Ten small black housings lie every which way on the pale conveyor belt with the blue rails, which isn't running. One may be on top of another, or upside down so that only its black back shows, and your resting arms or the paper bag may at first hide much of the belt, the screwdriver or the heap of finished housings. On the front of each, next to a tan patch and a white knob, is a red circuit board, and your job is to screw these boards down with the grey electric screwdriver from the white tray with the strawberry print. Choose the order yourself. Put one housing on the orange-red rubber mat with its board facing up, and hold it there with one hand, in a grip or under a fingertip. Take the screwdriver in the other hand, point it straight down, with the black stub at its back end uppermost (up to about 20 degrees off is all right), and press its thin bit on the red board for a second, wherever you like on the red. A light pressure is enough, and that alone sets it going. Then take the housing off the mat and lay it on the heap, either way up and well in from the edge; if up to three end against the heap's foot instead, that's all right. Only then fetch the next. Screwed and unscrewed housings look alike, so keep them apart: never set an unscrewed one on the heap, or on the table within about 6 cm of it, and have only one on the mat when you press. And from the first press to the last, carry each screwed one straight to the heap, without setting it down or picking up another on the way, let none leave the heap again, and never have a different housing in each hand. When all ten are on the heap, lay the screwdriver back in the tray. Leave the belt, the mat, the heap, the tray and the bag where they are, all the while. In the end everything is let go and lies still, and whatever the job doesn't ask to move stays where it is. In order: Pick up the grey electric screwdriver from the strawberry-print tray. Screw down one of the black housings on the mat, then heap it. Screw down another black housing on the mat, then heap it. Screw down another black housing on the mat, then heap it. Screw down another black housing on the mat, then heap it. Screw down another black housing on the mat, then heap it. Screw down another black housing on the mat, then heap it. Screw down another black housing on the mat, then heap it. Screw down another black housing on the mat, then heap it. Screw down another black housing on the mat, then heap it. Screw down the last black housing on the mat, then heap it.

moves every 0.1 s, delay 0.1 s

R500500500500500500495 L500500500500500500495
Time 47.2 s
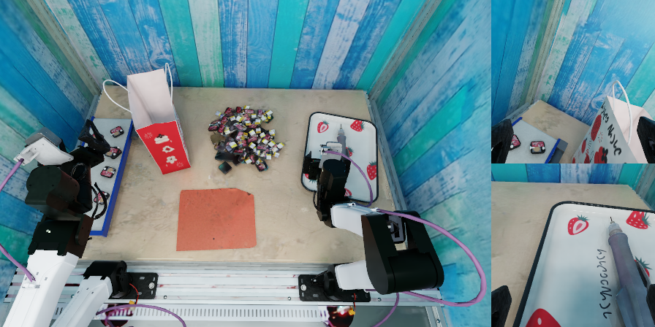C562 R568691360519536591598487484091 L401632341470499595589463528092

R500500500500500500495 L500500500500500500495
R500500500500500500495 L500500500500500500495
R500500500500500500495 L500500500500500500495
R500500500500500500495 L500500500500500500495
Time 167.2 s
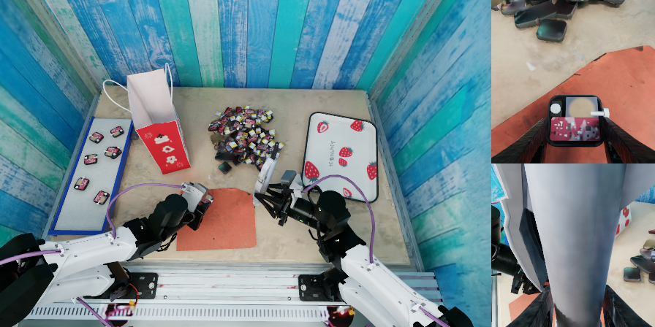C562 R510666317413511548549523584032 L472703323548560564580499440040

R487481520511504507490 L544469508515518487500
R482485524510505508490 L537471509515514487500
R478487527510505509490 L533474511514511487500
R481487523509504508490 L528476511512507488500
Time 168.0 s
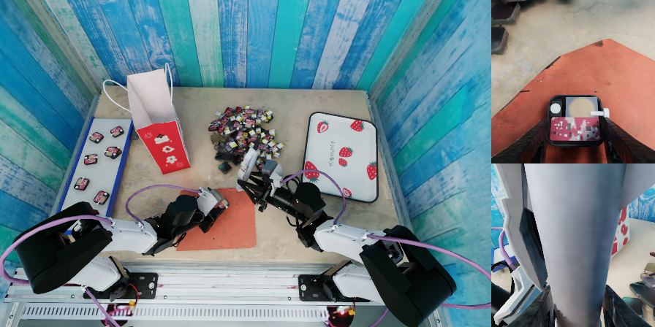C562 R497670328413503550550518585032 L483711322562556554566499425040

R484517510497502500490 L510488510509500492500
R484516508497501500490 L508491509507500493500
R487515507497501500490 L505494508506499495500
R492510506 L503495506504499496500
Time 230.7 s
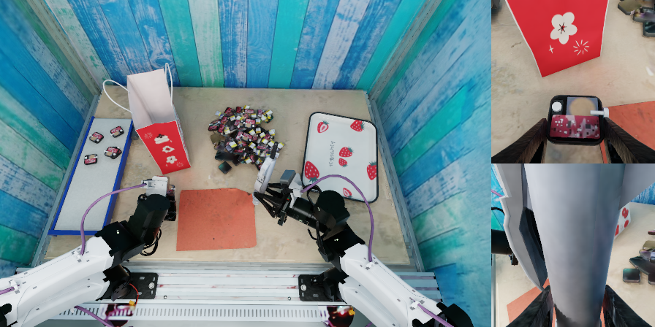C562 R510667318413511548550522584032 L443696327506558582599505489041

L544480505509521492500
L546478504509521491500
L549477503510522491500
L542479502509519492500
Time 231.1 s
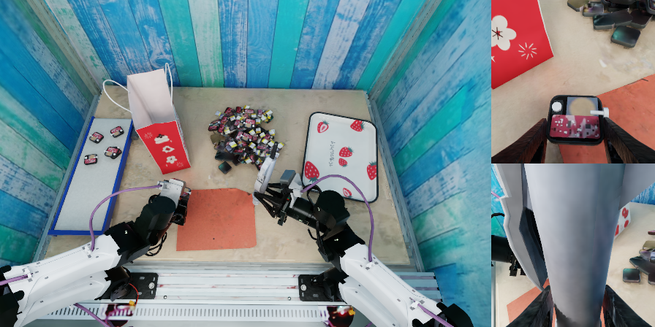C562 R510667318413511548550522584032 L455698326524557578595504468041

L545477503509520491500
L549473504510522490500
L545474504510519490500
L550470505511521489500
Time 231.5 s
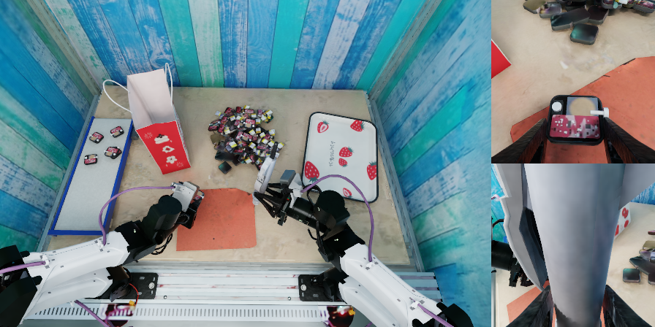C562 R510667318413511548550522584032 L463700325536557573589503454041

L556465507513523487500
L549463508512519487500
R493491510505501504490 L550464509512519487500
R486482520510503507490 L551464510513519486500
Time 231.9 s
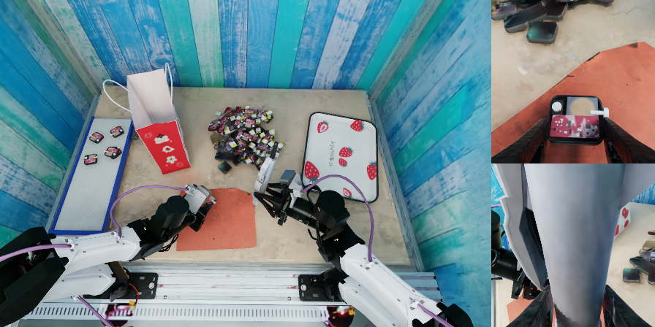C562 R510666318413511549550522584032 L474704323550558564578502437041

R486481521510503507490 L545467510512517487500
R481486524509504507490 L540472510511514488500
R477490526509504508490 L536474511512512487500
R480492523507503507490 L532472513511509488500
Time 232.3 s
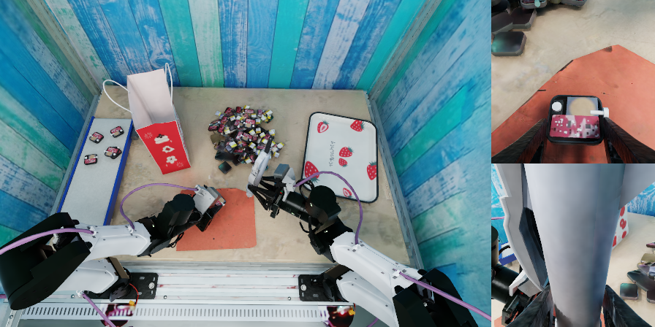C562 R504666324413505550550519585032 L481707323559557558569501428041

R481503520503503505490 L524478511510506489500
R481508517502503503490 L519480511510504489500
R478511515501502502490 L516484510509503490500
R479519512498501500490 L511490508508502491500
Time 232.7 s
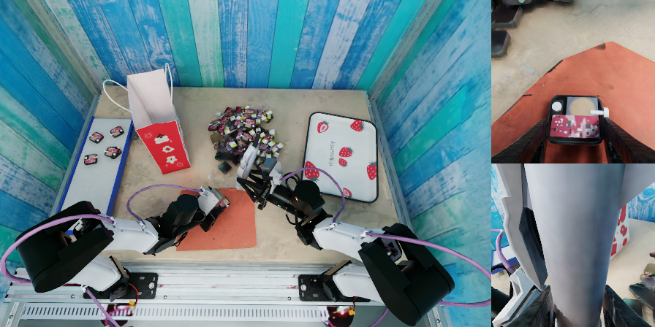C562 R497670330414503550550519585032 L483711323562556556567501425041

R483520509497501500490 L509489507507501492500
R485518507497501499490 L507493506506501493500
R487517506497501499490 L505495506505501495500
R491512504 L504495505504501496500
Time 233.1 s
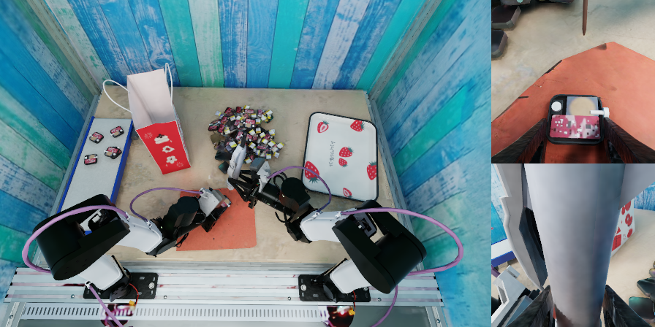C562 R491676332413507549550521584032 L484712324564552557567501425041

R492511502498501500490 L502498504502500497500
R493511500498501499490 L500501502
R493511499 L499503502
R493512499498500499490 L499505501
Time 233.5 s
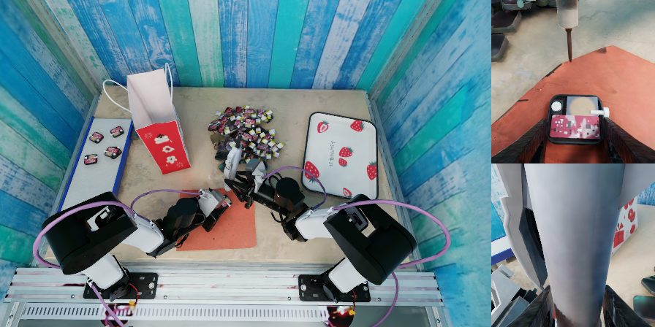C562 R489679332413508549549521584032 L485712325565549558567501425041

R494513499 L498507500499500500500
R494513499497500498490 L497509500
R494512499 L496511500498499502500
R495510499 L496511500497499502500
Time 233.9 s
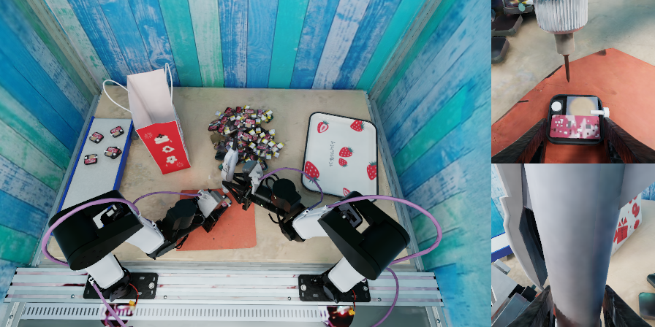C562 R487681332413509548549522585032 L485712325566546559567501425041

R497511500 L496511499497499503500
R499510500 L496511499496500503500
R499508500 L496511499496500503500
R499508500 L496511499496500503500
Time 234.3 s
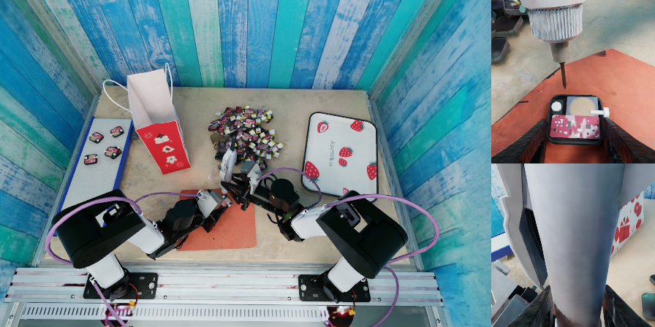C562 R486681332413510548549522585032 L485712325566545560567501425041

R499508500 L496511499497500503500
R499508500 L496511499497500503500
R499508500 L496511499496500503500
R499507500 L496511499496500504500
R500504500 L496511499496500504500
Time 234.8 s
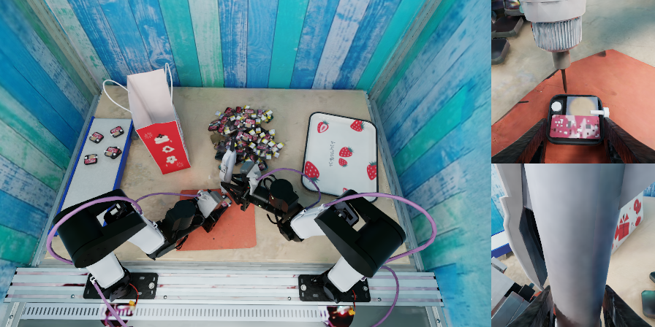C562 R486683332413511548549522584032 L485712325566545560567501425041

L496511499496500504500
L496511499496500504500
L496511499496500504500
R497505497500499500490 L496511499496500504500
R493510494499498500490 L496511499496500504500
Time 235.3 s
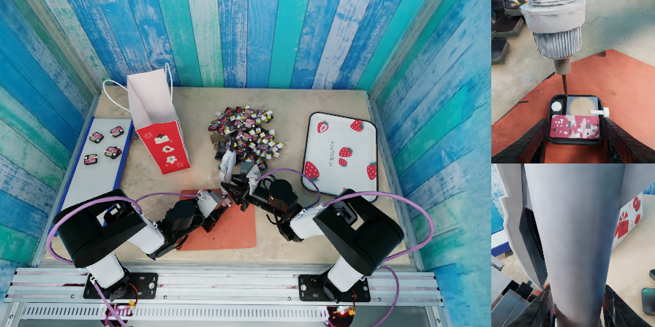C562 R486683332413512548550522584032 L485712325566545560567501425041

R493516494 L496511499496500504500
R495517496499498499490 L496511499496500504500
R500516498498500498490 L496511499496500504500
R503514497497500497490 L496511499496500504500
